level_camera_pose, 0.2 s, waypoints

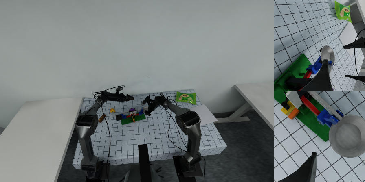R 84 827 508, -27 94 22, 59 -2 81, 91. L -78 735 562, 82 51 26, 57 -71 -42, 68. Camera 984, -2 75 66, 100 3 0
R521707377473594522559498581091 L481684391582551526557429458068

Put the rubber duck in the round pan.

R528695368472590533569495573092 L470691392574560529565446446068
